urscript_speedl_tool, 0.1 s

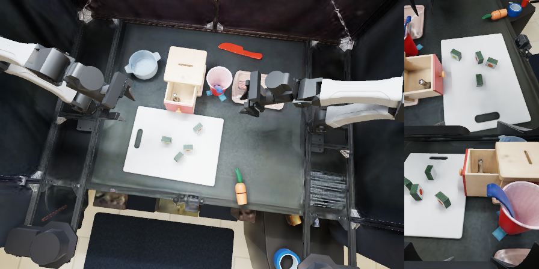R 159 848 313, -80 60 8, 11 1 99, 51. L -238 744 260, 66 72 -21, -30 0 -95, 74. Camera 954, 1 97 23, 100 -1 0

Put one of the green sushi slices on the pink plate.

speedl(in_tool([0.066, -0.104, 0.081, -0.03, -0.18, -0.02]), a=5) # right
rq_move(78) # right
speedl(in_tool([0.000, 0.000, 0.000, 0.00, 0.00, 0.00]), a=5) # left
rq_move(0) # left
